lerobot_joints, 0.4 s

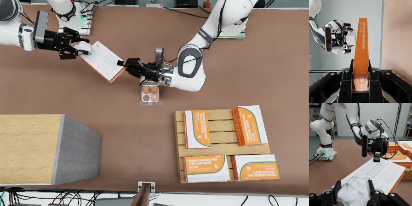R joints 18 -15 -13 -141 71 106 -124, 417 -256 379, -5 94 -34, 100 5 0, 53. L joints -22 35 -18 -96 -100 115 -136, 475 -115 339, -22 -98 1, 0 -1 -100, 25. Camera 876 35 1040, -32 0 -95, -2 100 0
{"right_j1.pos": 17.5, "right_j2.pos": -14.9, "right_j3.pos": -12.8, "right_j4.pos": -141.2, "right_j5.pos": 71.4, "right_j6.pos": 105.6, "right_j7.pos": -123.9, "right_grip.pos": 60, "left_j1.pos": -22.0, "left_j2.pos": 35.5, "left_j3.pos": -17.8, "left_j4.pos": -95.6, "left_j5.pos": -100.0, "left_j6.pos": 114.9, "left_j7.pos": -136.0, "left_grip.pos": 29}

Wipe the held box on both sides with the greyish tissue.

{"right_j1.pos": 16.0, "right_j2.pos": -15.9, "right_j3.pos": -14.2, "right_j4.pos": -139.0, "right_j5.pos": 69.9, "right_j6.pos": 104.3, "right_j7.pos": -121.0, "right_grip.pos": 14, "left_j1.pos": -22.0, "left_j2.pos": 35.7, "left_j3.pos": -17.8, "left_j4.pos": -95.3, "left_j5.pos": -99.9, "left_j6.pos": 114.9, "left_j7.pos": -136.0, "left_grip.pos": 0}
